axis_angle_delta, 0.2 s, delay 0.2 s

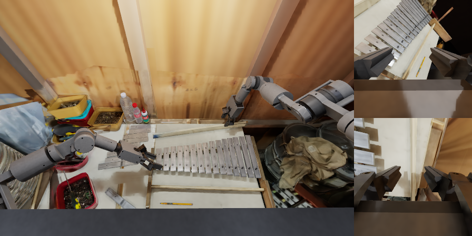R 725 -307 100, 8 10 -99, 98 15 9, 49. L 417 91 193, -3 -73 -68, -77 -42 48, 72. Base. Camera 107 1 970, 59 0 -80, -1 -100 0

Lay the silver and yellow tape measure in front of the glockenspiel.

right position: 0.0 0.0 0.0; rotation: 0.44 -0.01 -0.90 0.1
left position: 6.7 21.2 -5.4; rotation: 0.34 -0.45 0.83 19.2; gripper: 7.4
base: 0.0 0.0 0.0
